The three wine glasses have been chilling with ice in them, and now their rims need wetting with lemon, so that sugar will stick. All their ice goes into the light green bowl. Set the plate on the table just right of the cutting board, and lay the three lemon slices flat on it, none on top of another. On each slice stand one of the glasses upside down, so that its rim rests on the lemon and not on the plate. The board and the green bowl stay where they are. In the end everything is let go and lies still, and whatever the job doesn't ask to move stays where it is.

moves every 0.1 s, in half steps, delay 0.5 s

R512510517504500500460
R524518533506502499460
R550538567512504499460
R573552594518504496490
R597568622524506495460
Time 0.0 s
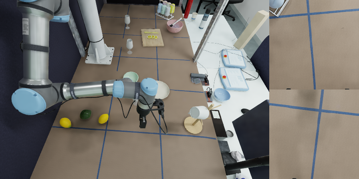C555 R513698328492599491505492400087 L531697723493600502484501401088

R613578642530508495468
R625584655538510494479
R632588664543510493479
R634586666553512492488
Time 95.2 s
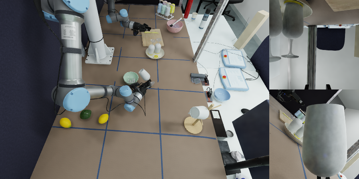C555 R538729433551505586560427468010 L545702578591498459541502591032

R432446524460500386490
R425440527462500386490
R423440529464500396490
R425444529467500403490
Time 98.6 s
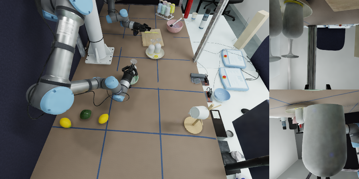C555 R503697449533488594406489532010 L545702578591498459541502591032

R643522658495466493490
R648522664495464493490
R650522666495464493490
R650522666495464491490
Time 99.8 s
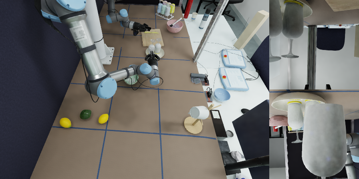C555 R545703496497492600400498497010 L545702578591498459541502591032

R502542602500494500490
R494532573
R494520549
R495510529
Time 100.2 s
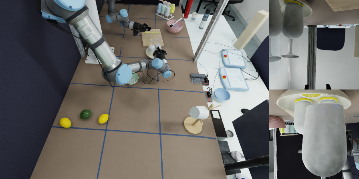C555 R559707514485494599401501485010 L545702578591498459541502591032

R498504516
R497502510
R499500508
R499500506
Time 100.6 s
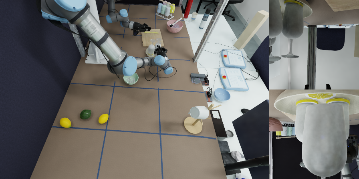C555 R561712526481495598402502481010 L545702578591498459541502591032

R498498504
hold
hold
hold
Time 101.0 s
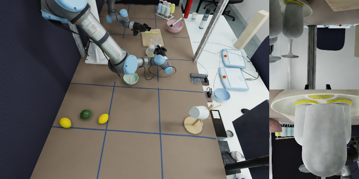C555 R561713528481495598402502481010 L545702578591498459541502591032

hold
hold
hold
R502502496
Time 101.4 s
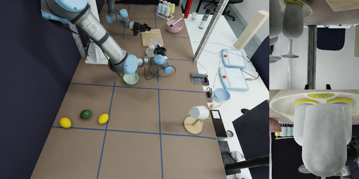C555 R561713529481494598402502481010 L545702578591498459541502591032

R502504496
R502504496
hold
hold
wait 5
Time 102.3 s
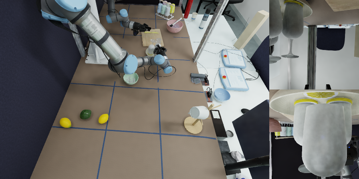C555 R561713529481494598402501481010 L545702578591498459541502591032

R500506514
R499514524
R500520532
R498522538
R498524530
R497522523
R498520516
R497518512
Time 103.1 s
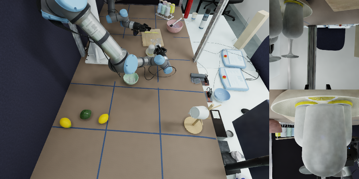C555 R561714529481495598402501481010 L545702578591498459541502591032

R497512510
R497508508
R497502506
R497500506
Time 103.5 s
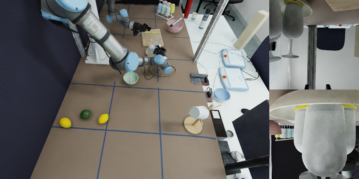C555 R561717532481495598402501481010 L545702578591498459541502591032

R497498506500500498522
R497498506500500498522
R497498506500500498522
R498500504500500500522
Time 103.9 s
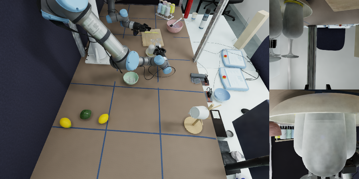C555 R561719533481495598402501481010 L545702578591498459541502591032

R498502502500500500515
hold
hold
hold
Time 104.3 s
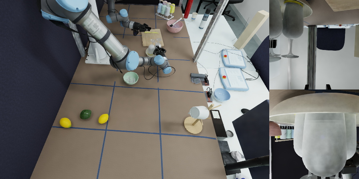C555 R561719533481495598402502481013 L545702578591498459541502591032

hold
hold
hold
hold
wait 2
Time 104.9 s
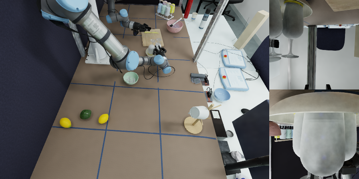C555 R561719534481495598402502481032 L545702578591498459541502591032

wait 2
R505496475
R511494452
R512486416
R515480386
R507456352
R498434329
R493420320
R487412316
R486422343
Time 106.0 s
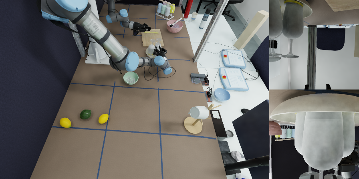C555 R562718529481495598402502481032 L545702578591498459541502591032

R486434367
R491454408
R493472442
R496486466
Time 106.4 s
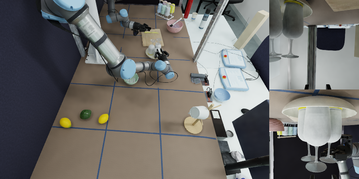C555 R562711511481495598402502481032 L545702578591498459541502591032

R498494482
R499498490
R499500494
R500502496
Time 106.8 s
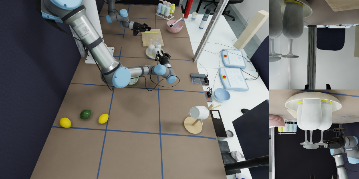C555 R561702495481495598402502481032 L545702578591498459541502591032

hold
hold
hold
hold
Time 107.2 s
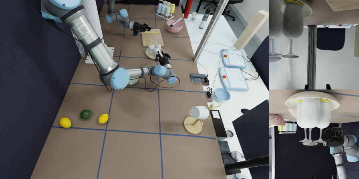C555 R561701492481495598402502481032 L545702578591498459541502591032

hold
hold
hold
hold
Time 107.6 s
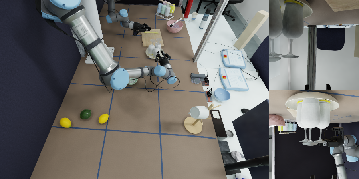C555 R561701492481495598402502481032 L545702578591498459541502591032

hold
hold
hold
hold
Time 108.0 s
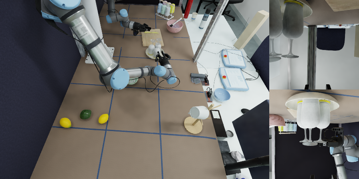C555 R561701491481495598402502481032 L545702578591498459541502591032

hold
hold
hold
hold
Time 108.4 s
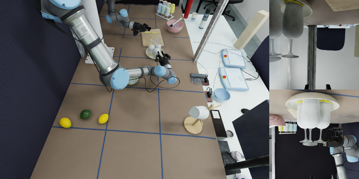C555 R561701491481495598402502481032 L545702578591498459541502591032

done
